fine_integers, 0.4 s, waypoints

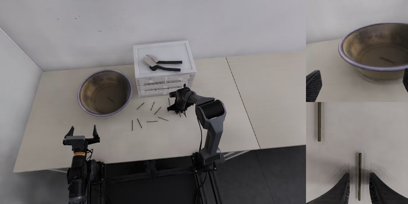R 304 -217 13, -3 -1 -100, 16 -99 0, 23. L 182 307 191, 98 5 -20, 2 -99 -15, 99. Camera -115 -32 988, 46 -2 -89, -9 -100 -2
30439,-21706,1284,31266,2537,-457,2332,18172,30669,19054,-23393,1114,-18925,9920

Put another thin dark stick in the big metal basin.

30535,-21687,786,31270,2539,-335,0,18174,30666,19063,-23394,1110,-18930,9920
